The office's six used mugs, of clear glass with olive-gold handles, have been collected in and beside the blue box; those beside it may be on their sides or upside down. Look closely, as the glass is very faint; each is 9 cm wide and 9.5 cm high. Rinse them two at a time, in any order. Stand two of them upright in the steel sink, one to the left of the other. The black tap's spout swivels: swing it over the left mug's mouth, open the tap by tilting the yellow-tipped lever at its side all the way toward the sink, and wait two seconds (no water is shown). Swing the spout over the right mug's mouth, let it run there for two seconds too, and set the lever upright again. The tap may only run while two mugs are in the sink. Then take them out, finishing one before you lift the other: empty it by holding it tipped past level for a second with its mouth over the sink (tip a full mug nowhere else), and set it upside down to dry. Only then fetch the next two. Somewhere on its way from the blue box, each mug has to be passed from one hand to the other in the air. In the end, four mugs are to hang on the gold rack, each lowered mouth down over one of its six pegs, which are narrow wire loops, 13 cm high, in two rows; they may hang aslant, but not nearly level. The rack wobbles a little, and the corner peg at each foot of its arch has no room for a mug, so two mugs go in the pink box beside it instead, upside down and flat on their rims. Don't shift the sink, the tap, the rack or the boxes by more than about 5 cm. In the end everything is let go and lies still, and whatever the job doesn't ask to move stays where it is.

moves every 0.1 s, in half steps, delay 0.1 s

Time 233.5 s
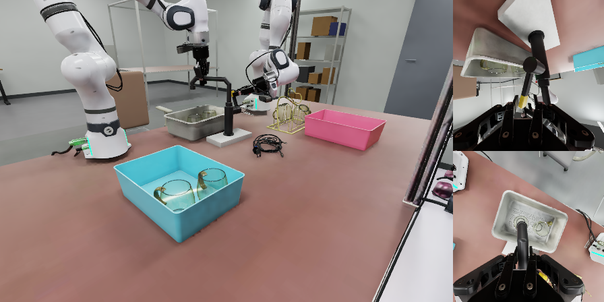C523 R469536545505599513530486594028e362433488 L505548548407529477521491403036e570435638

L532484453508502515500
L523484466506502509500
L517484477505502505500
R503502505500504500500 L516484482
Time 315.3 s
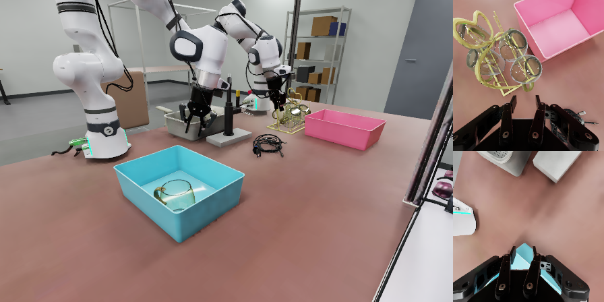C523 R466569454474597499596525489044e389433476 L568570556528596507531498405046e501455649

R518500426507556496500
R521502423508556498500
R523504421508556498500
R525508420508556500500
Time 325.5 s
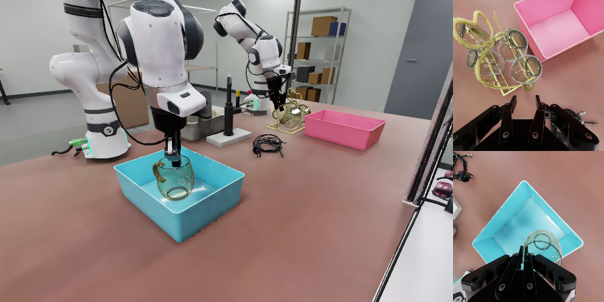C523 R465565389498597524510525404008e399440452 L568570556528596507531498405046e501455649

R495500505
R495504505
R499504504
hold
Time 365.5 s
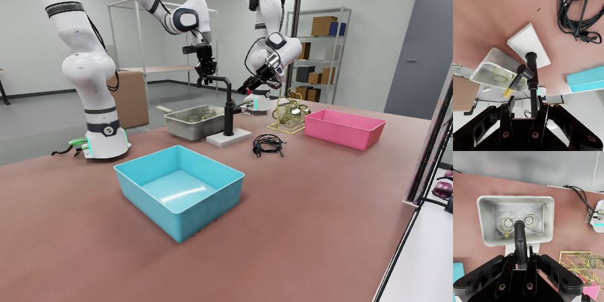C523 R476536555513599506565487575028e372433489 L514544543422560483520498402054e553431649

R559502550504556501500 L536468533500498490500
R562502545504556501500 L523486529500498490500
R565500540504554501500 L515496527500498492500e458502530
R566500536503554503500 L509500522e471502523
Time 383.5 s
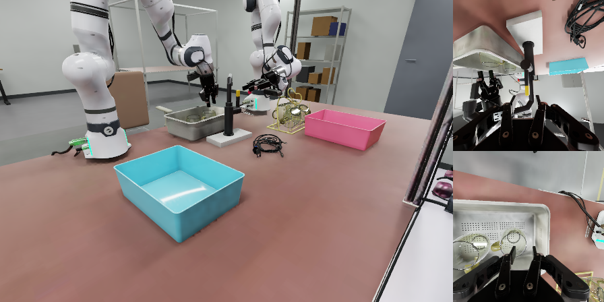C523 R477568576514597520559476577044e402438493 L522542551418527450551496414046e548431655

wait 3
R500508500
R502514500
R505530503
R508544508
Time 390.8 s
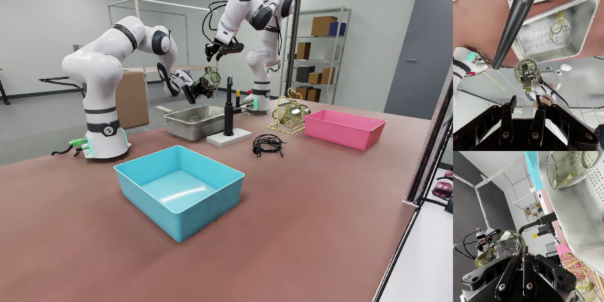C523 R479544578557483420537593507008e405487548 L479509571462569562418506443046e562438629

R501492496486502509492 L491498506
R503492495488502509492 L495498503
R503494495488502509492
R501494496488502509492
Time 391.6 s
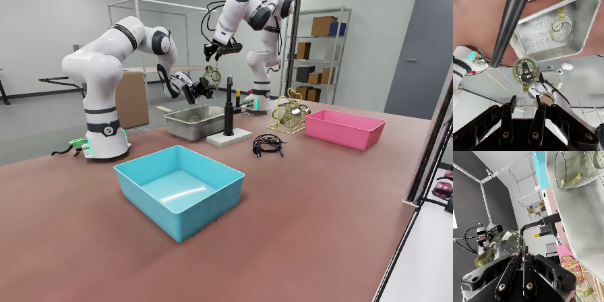C523 R479543577558480421533594500008e405487549 L478509571463568563417507444046e562438628

hold
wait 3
L499504504
L496508509500500502500
L490522521503500503500
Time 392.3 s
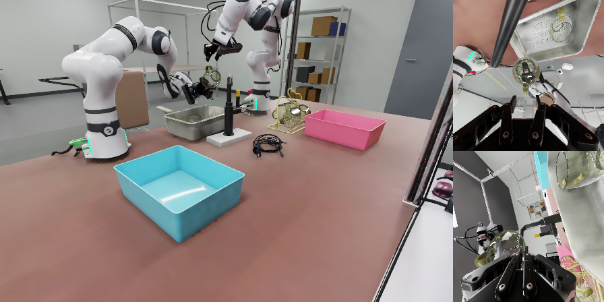C523 R479543577558479421533594500008e405487549 L478509571463568563417507444046e562438629

L485536534
L479548544504500507500
L473554550502500510500
L478544538500500508500
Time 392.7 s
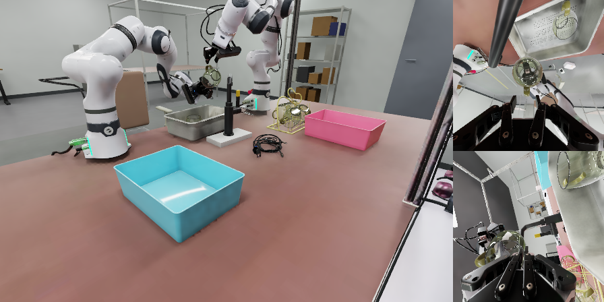C523 R479542577558479421533594500008e405487548 L476513576463565566417508445046e561438629

L481540535499498506500
L483534531497498505500
L484530526495496503500
L486528526495496503500
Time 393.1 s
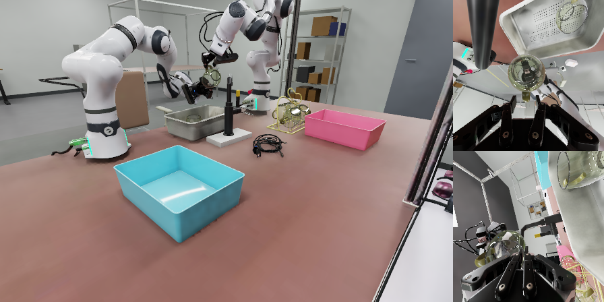C523 R479542577558479421533594500008e405487548 L473518580463564568416508446046e561438629

L489526525495496503500
L493524522492496502500
L494524520492496502500
L494524518492496502500
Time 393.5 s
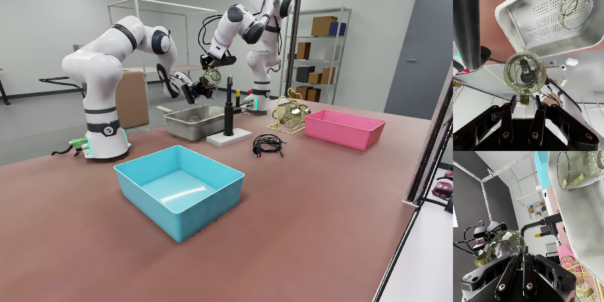C523 R479542577558479421533594500008e405487548 L472520583462563568416508446046e561438629

L494524518492496502500
L495520515492496502500
L497518513492496502500
L499518513492496500500
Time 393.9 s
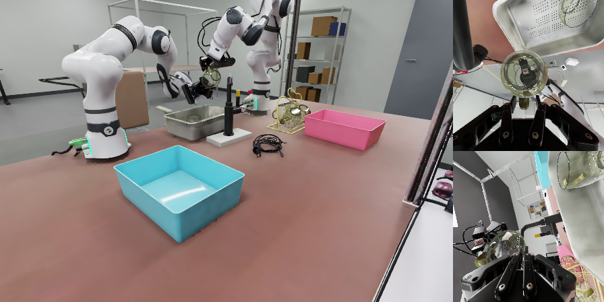C523 R479542577558479421533594500008e405487548 L471522584462563568416508446046e560438630

L500516510492496500500
L500514508492496502500
L499512506492496502500
L501510506492496502500
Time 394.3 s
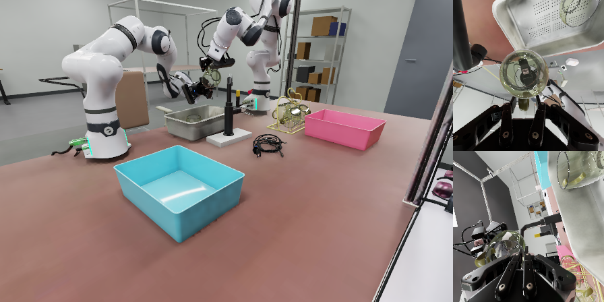C523 R479543577558480421533594500008e405487548 L470522585462563568416508446046e560437631

L501510506492496502500
L501510506492496502500
L503510505494498499460
L505508505493498497460
L502502501495500497460
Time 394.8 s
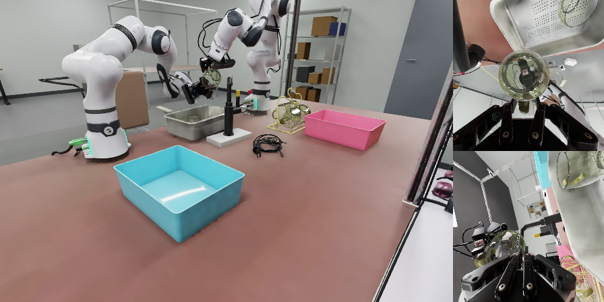C523 R479543577558480421533594500008e405487548 L471524586461564566417506445028e559436633

L500498500498500499472
L502498501500500498482
L502498501502500500482
L502498501502500500482
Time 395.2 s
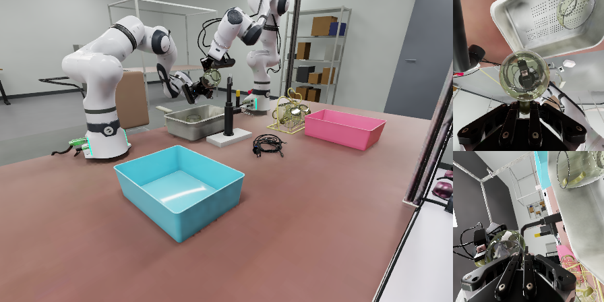C523 R479542577558480421533594500008e405487548 L470524586461565565417505445017e557435635

hold
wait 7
R498502500500500500536
R498502500500500500536
R498502500500500500536
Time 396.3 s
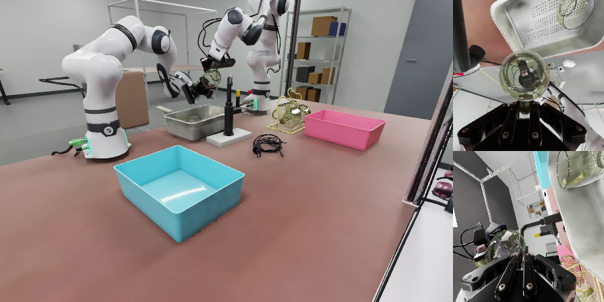C523 R479542577558480421533594500013e405487548 L471524586461565565417505445017e557435635

R498502500500500500525 L497498497
R498502500500500500512 L492496494
L490496494
L490496494
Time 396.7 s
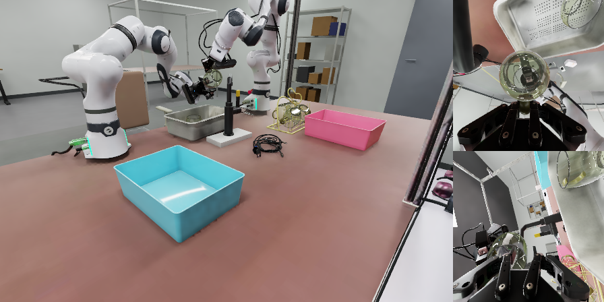C523 R479542577558480421533594500044e405487548 L472524587461564566417506445017e558435635

L492496492
L492496492
L494498491
L495500495
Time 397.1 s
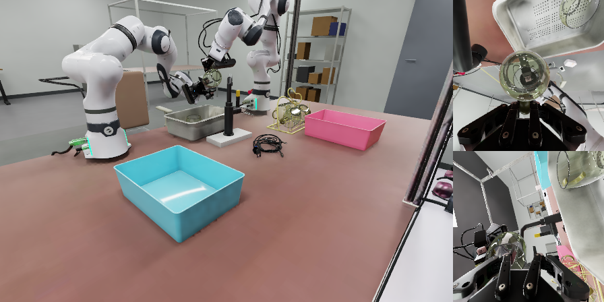C523 R479542577558480421533594500044e405487548 L471524586461565565417506445017e557435635

L498500499
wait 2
R496504507 L504500493
R489506515 L510498483
R472514531506502501500 L526492463
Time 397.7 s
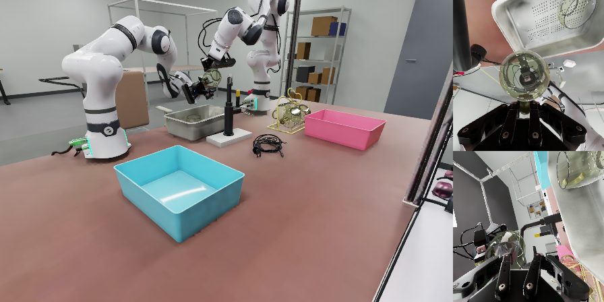C523 R479542577558480421533594500044e404487549 L471523585461565565417505444017e558435635

R455522545511504504500 L543488445
R450532530524512507500 L544468441501500498490
R453538511537518510500 L541446447505496495490
R467538483546522512500 L524426464504494493490
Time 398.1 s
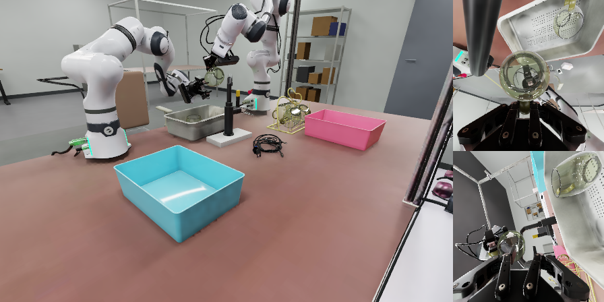C523 R471546581557489418529595507044e403487549 L475519578460567562419505442017e559436634

R483534463549522515500 L515414478502492489490
R496528449553520516500 L513408487501488485490
R501522442555518516500 L517406492498486482490
R498518437553518516500 L543424490495478477490
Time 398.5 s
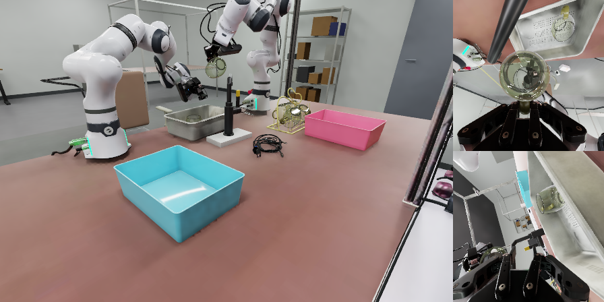C523 R467552577547510412525594524044e406483546 L476508574460568561422510438017e559436634

R490516432553516514500 L567442487493470471490
R488518431553514514500 L589474483493466469490
R486520431552514512500 L600500481493464469490
R486518429550514513500 L603522482494466473490
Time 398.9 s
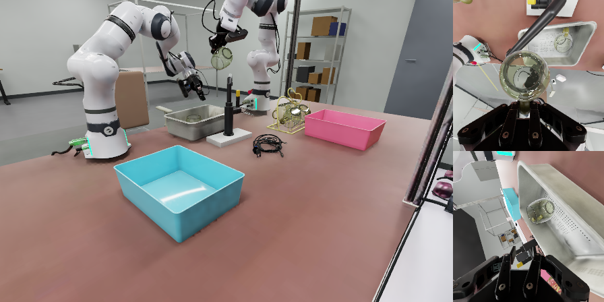C523 R465555569535537414520587546044e411468535 L483500570463576553432517428017e555433641

R483518428550516513500 L604538486496466474490
R484518430550516513500 L602548489496468476490
R484518430552516512500 L600552487496468476490
R482516430552516511500 L599556485494470475490
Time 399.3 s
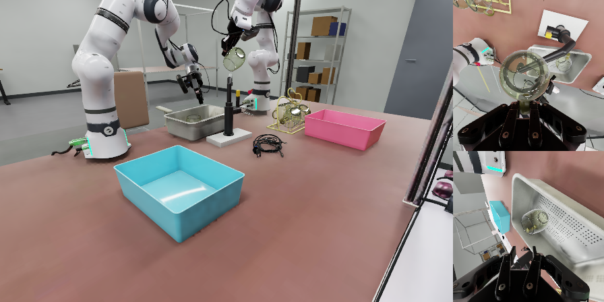C523 R462560560522560423518575564044e411455520 L496503567465582546447523419017e550431648

R482514432552516511500 L601558485492472473490
R482512432550516511500 L606562486492474473490
R485510434550514513500 L608562487493474471490
R485508436550512513500 L610562489493474471490
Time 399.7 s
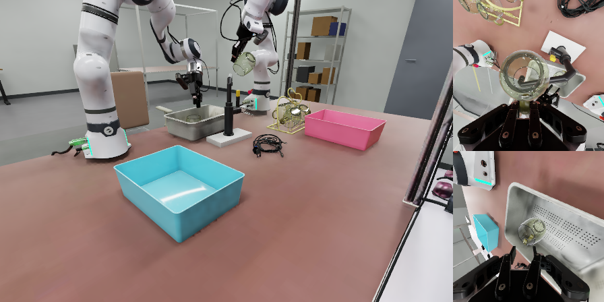C523 R459564551508579440523557579044e405444506 L508510563468586539461526412017e548431652

R487508437552512512500 L610562489494476473490
R490506439550510511500 L611560491494476473490
R492504440549510507500 L613558492496476472490
R497500451538506504500 L614556494496476472490
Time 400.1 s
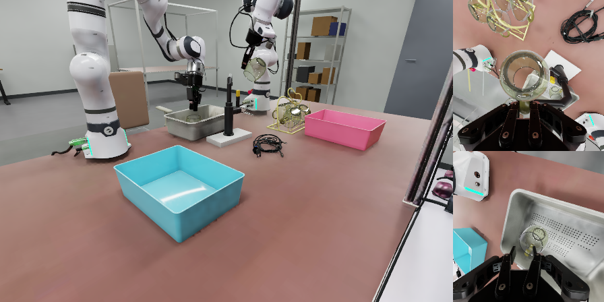C523 R455569542493593464528536589044e394436495 L522519559474591533477527406017e546431653

R502496463529504501500 L614556496496478474490
R506490480518500498500 L613554498496478474490
R509488496513496495500 L613554500496478474490
R513488503509494496500 L613552502496480474490
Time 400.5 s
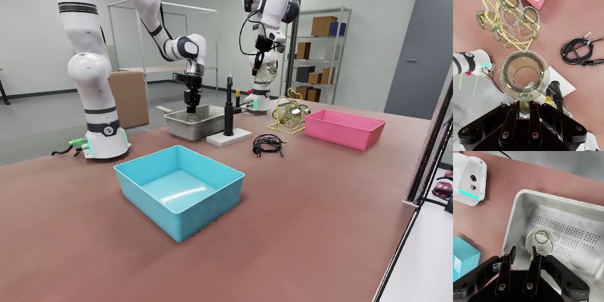C523 R453570537490596474531528591044e387434491 L533525557478593528489527404017e547431653

R514488505507494496500 L614552504496480474490
R515488503507494496500 L614550504496480474490
R515486503507492496500 L614550506496480474490
R513488501505494497500 L615548508496480476490
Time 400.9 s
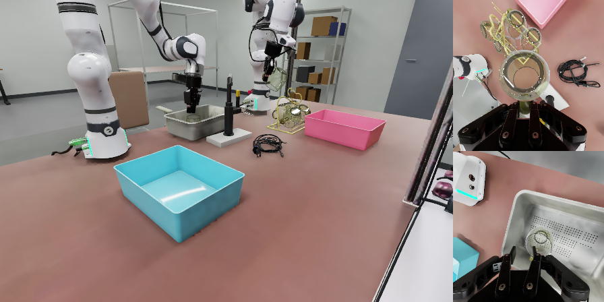C523 R454569537491597476530526592044e386434491 L548533554486596523504524403017e548431653

R508490498 L613548509498482476490
R504494499 L613548509499482478490e521500493
L610550507499482478490
L608552506500482482490
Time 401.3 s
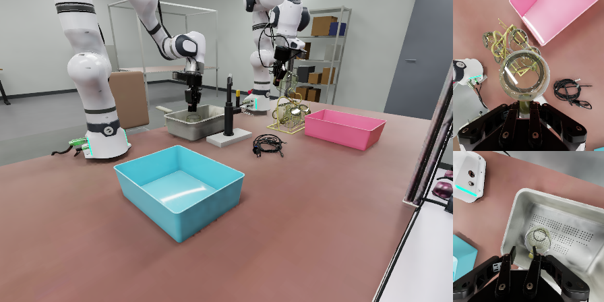C523 R455568537492597477529524593044e385434490 L561537553494598520515520403017e549431652

L602556505500482484490
L602556505500484484490
L602556505500484484490
L604556507501484485490
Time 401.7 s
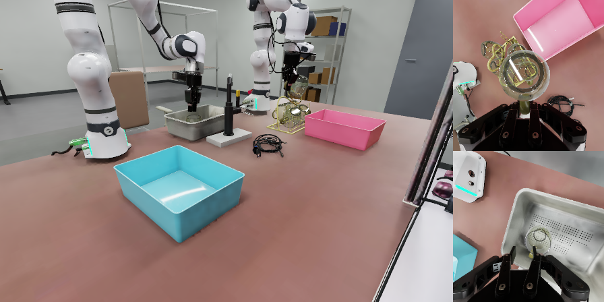C523 R455568537492597477529524593044e384433490 L577544552502599517528516405017e554431650

L602554507501484485490
L602554507501484485490
L602554507501486485490
L600554507501486485490
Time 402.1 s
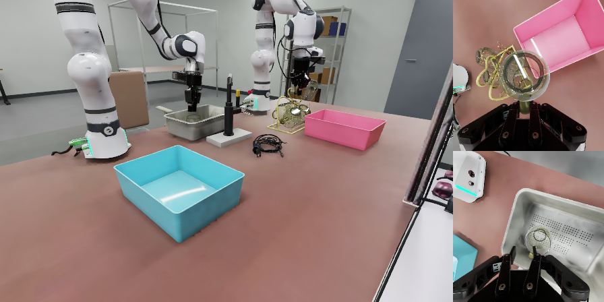C523 R455568537492597477529524593044e384433490 L590548551508598516537512408017e560431647

L599554510501486485490
L598554508501486485490
L598552508501486487490
L598550506501486487490
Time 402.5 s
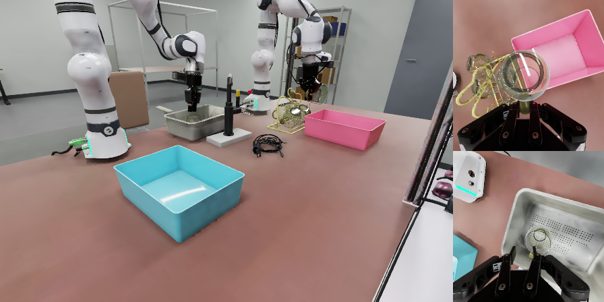C523 R455568537492597477529524593044e384433490 L604554551514598515546507411017e568433644

L599548504499486488490
L597546502499488488490
L589544502500490490490
L571538504502492491490
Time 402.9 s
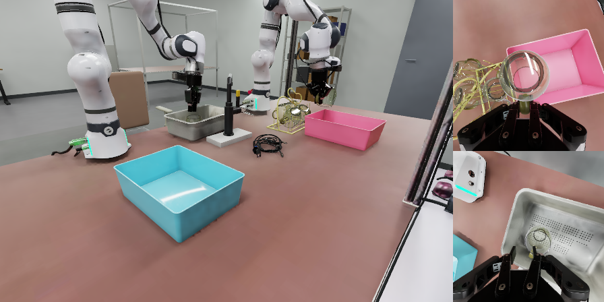C523 R455568537492597477529524593044e384433490 L618559551520597515554502416017e576435642

L560534502503494493490
L550530503503496493490
L544528504503498493490
L538526505503498495490
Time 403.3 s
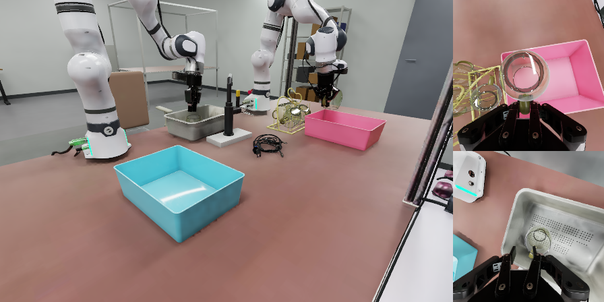C523 R455568537492597477529524593044e384433490 L626562551523596515558499419017e581437640

L532524507503500495490
L528522506
L526522506503500495490
L526522506
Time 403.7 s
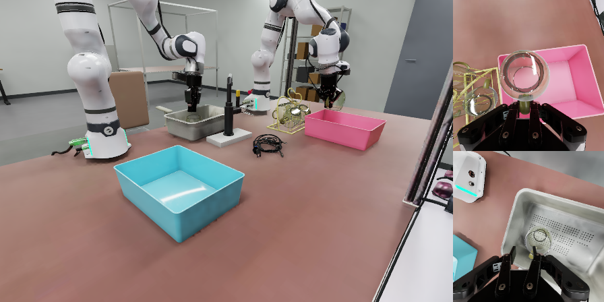C523 R455568537492597477529524593044e385434490 L630564551524596515560498420017e584438639

L526524506
L522524507503502497490
L516522507
L512520506
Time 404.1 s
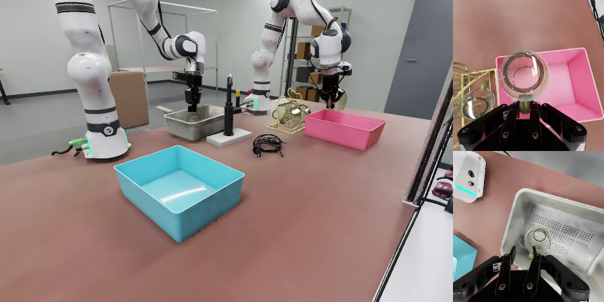C523 R455568537492597477529524593044e385434490 L633565551525596515562497421017e585439638

L508518506503504497490
L508516506503504497490
L506514507
L503512505
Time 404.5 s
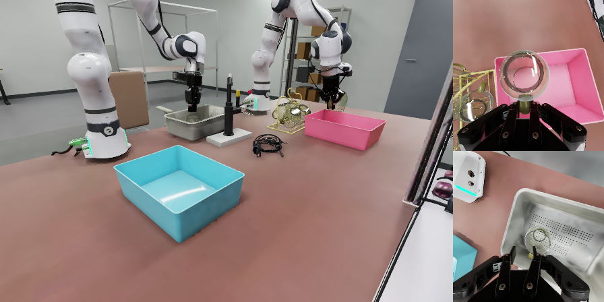C523 R455568537492597477529524593044e385434490 L633566551526595516561497421017e586439638

L501506504
hold
hold
hold
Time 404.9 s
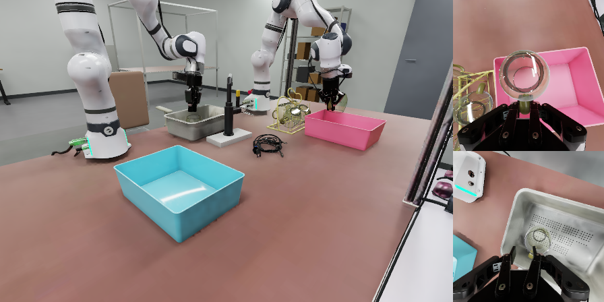C523 R455568537492597477529524593044e385434490 L634567551526595516560497420017e586440638

hold
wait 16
L496508501502496501490
L496514499502492501490
L493536497502488501490
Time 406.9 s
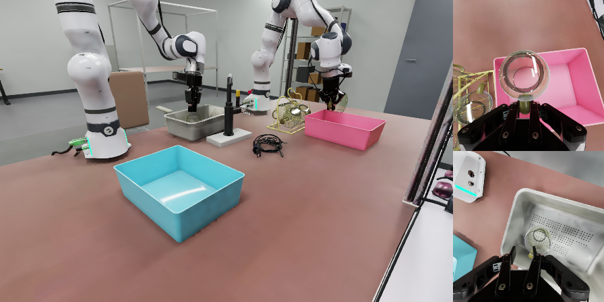C523 R455568537492597477529524593044e385434490 L634567551526595516561497421017e586440637

L493558496505486503490
L494584493505490503490
L496600493503494505490
L497608488501496506490
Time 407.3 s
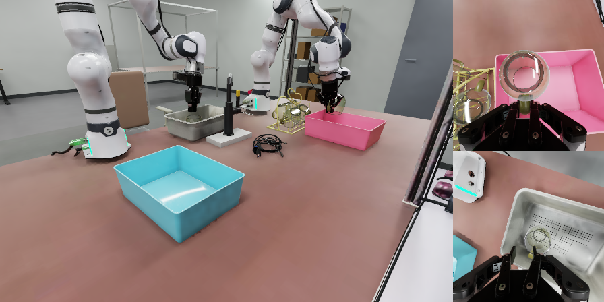C523 R455568537492597477529524593044e385434490 L633573553527594519565497424017e589442635

L500608484499498506490
L502602483
L504594481
R498506499 L503584479
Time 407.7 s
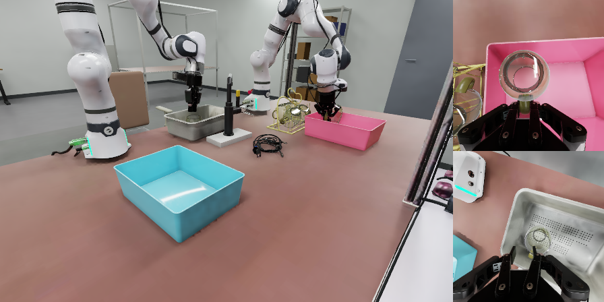C523 R455568537492597477529524593044e385434490 L632585553525595519566498425017e594447631

R497512497 L503576479
R492528494 L501564479
R489542490 L502556481
R491554488 L502544483
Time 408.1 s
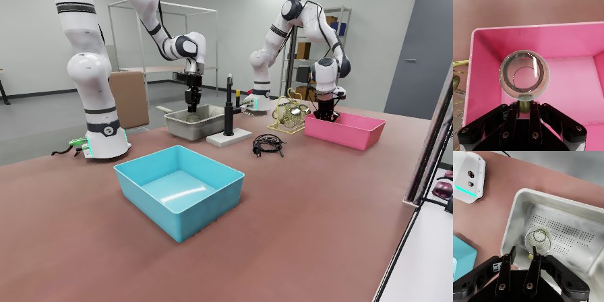C523 R454570537491597477529524592044e386434491 L632595553525595519566498425017e598451627

R492560485 L502534483
R498556484 L503528485
R500550484 L503522485
R503544485 L503522485
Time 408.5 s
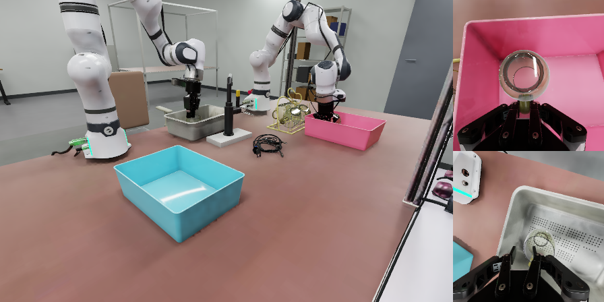C523 R452577536490597478530525592044e390435492 L633596552525595519566498425017e599453626

R503538487499496494500 L503522485
R503530487499496494500 L501522487500500502529
R504524489 L502522489500500502529
R504516491 L500516492500500502529
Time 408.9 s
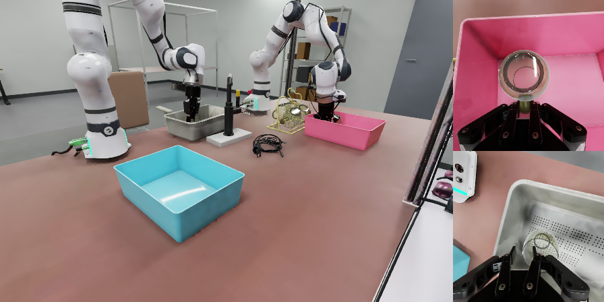C523 R452581535490597477530525592044e393436492 L633598551525595519566498425027e600454625

R504512491 L499512496500498502518
R504510491 L496500501502498501506
R504508491 L494492501
R504508491 L490470500
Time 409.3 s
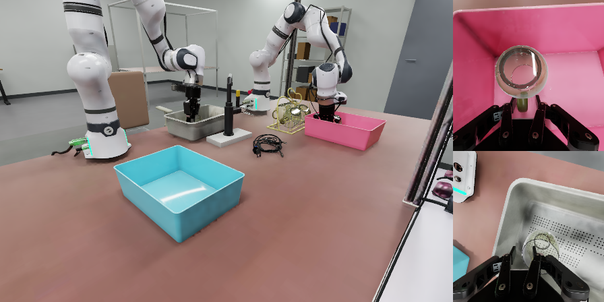C523 R452582535490597477530525592044e394436492 L633599550524595519566498425046e601455624

R504508491 L485452497
R503508493501498496460 L479436497
R499504496500500498460 L475428500
R500502498500500500460 L474426504
